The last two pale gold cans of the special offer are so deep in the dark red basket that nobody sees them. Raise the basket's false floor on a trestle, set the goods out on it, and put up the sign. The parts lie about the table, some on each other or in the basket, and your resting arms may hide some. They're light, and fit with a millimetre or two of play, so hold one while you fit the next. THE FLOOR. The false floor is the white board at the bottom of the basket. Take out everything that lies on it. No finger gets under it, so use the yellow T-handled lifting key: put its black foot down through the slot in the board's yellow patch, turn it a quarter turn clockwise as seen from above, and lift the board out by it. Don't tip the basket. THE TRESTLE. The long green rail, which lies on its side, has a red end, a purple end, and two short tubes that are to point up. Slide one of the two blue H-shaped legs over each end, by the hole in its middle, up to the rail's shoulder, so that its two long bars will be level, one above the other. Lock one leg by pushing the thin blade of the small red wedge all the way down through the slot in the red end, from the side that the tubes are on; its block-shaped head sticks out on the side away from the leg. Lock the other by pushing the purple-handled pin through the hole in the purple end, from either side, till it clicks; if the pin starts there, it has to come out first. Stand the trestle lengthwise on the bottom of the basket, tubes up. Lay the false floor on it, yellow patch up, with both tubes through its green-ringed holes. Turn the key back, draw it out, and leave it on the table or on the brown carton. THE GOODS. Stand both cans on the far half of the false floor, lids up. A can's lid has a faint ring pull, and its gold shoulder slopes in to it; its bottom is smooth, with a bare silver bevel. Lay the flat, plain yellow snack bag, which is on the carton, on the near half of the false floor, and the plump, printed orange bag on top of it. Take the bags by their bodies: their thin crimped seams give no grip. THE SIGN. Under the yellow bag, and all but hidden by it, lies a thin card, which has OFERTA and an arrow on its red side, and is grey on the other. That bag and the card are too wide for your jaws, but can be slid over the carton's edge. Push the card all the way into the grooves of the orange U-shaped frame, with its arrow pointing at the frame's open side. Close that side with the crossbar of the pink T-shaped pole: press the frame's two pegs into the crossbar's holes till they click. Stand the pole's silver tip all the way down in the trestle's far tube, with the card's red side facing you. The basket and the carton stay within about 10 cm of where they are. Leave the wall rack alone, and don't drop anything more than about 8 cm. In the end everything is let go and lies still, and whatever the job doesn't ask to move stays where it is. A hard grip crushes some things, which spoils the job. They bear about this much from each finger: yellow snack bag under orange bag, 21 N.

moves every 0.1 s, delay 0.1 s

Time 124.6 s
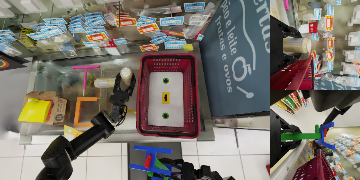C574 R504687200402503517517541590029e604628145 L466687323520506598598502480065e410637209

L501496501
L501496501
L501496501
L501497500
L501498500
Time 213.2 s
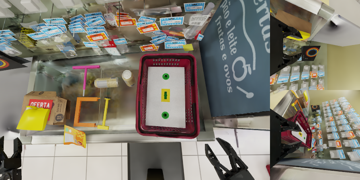C574 R559656234454513588589506546047e606594121 L314668230455522586488402518065e412632133

L523544491509510502500
L528540507509509501500
L530534518510509501500
L522520520508507502500
L512510515504504502500
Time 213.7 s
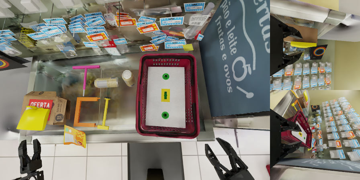C574 R559656234454513588589506546047e606594121 L327687228469504595496400503065e405632140

L504500510502502502500
L502500506
L501498504
L501499504
L501499504
L501499503
L501499503
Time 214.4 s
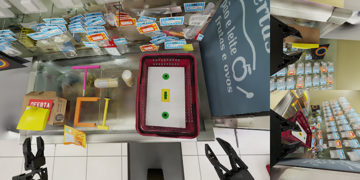C574 R559656234454513588589506546047e606594121 L329688231471501596498400501065e404633143

L501499502
hold
hold
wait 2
L498501514501499501500
L496501528503497502500
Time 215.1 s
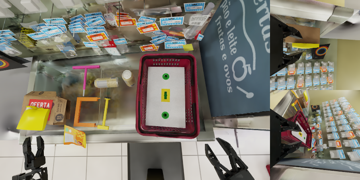C574 R559656234454513588589506546047e606594121 L329688232471501596499400500065e404634144

L496499532503498501500
L495499528
L494499518
L496498513
L497500509
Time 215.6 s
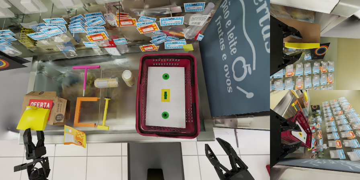C574 R559656234454513588589506546047e606594121 L326688244469498595500400498065e402636152

L498500509
L499500505
hold
hold
hold
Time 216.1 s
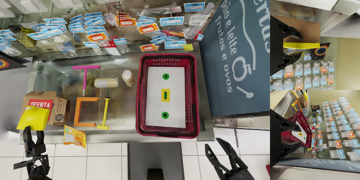C574 R559656234454513588589506546047e606594121 L325688246469498595500400498065e402637154

hold
L500501500500500500494
L500500500500500500494
L500499500500500500488
L500499500500500500488
L499500499500500500488
L499501499500500500488
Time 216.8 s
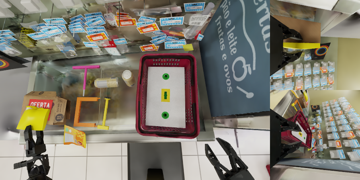C574 R559656234454513588589506546047e606594121 L325688246469498595500400498052e401637154

L500500500500500500488
L501500501500500500488
L501500500500500500488
L500501499500500500488
L499500499500500500488
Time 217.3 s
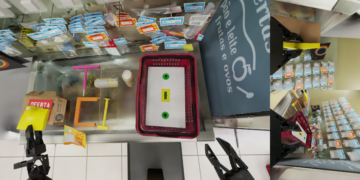C574 R559656234454513588589506546047e606594121 L325688246469498595500400498033e401637154

L500500500500500500488
L500500501500500500488
L500499501500500500488
L500499500500500500489
L500499500500500500489
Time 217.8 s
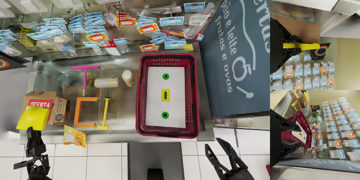C574 R559656234454513588589506546047e606594121 L325688246469498595500400498019e401637154

L500500500500500500490
L499499500500500500491
L499499500500500500492
L500499500500500500495
L499499500500500500504
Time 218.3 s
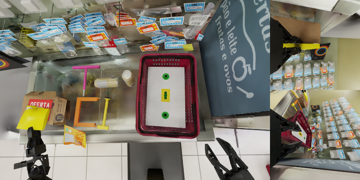C574 R559656234454513588589506546047e606594121 L325688246469499595500400499015e402637154

hold
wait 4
L500486500
L500472500
L506467498499506503500
L512470498496512505500
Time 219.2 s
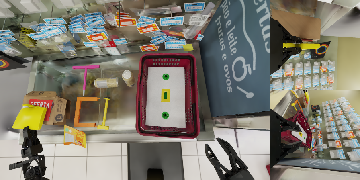C574 R559656234454513588589506546047e606594121 L325681247470498596500400498015e402635149

L528473502493517506500
L543472506492521506500
L556480507492521505500
L558484507492519504500e501490483
L562488507493518503500e504494486
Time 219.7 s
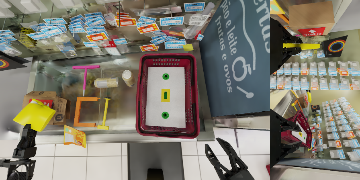C574 R559656234454513588589506546047e606594121 L345667251502509600510401508015e398626140

L560488507494517503500
L562491507494517503500
L562491507495517502500
L563491507495517502500
L564492507494517502500
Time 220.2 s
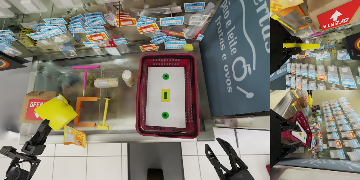C574 R559656234454513588589506546047e606594121 L377662256532520593518403514015e399623135

L565492506495516502500
L565493506495516502500e496500506
L565493505496516501500
L564489507497516501500
L565489506497516502500
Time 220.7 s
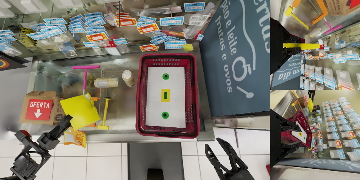C574 R559656234454513588589506546047e606594121 L409658260556529578525405517015e396622137

L564489505497516503500
L564489504498515503500
L565488504499515503500
L565487503499514503500
L565486503499513503500
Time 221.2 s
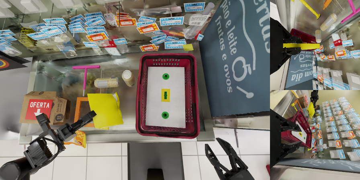C574 R559656234454513588589506546047e606594121 L441653263572536559534407515015e389620147

L565486502500512504500
L565486501501512505500
L565485501501511505500
L565486501502510506500
L565486501503509507500
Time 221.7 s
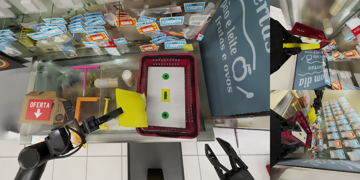C574 R559656234454513588589506546047e606594121 L473648265578544544544411509015e384621164

L565486501503508507500
L566487503504507506500
L568487504504506505500
L568493504503506505500
L568498504503507505500
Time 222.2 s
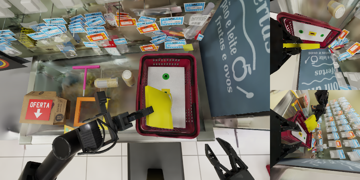C574 R559656234454513588589506546047e606594121 L504646266576554536558418502015e394633186

L548506503501506504500
L530509502500506502500
L511532503500503502500
L505548502
L501557498
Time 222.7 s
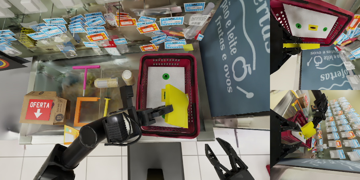C574 R559656234454513588589506546047e606594121 L521655268576558531562421496015e408640198

L501556496
L501542497
L501531496
L502518498
L502513498
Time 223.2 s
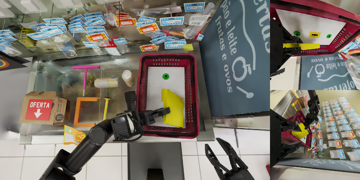C574 R559656234454513588589506546047e606594121 L520676268575558531562422497015e409643192

L502507499
L502506499
L502504499
L502503498
L501503498
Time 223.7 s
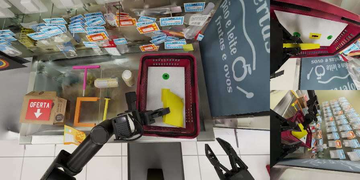C574 R559656234454513588589506546047e606594121 L520678268575558531562421497015e410643192

L501503498
L501503498
L501503498
L501503498
L501502498
L500502498
L500502499
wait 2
L499505499500500505540
L499509499501500509540
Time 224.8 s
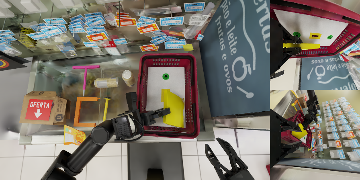C574 R559656234454513588589506546047e606594121 L520680267574560530564423497019e410644192

L502503502502501509539
L502500505502500509521
L500501506503500509510
L497503505503500510500
L494505505502500511500
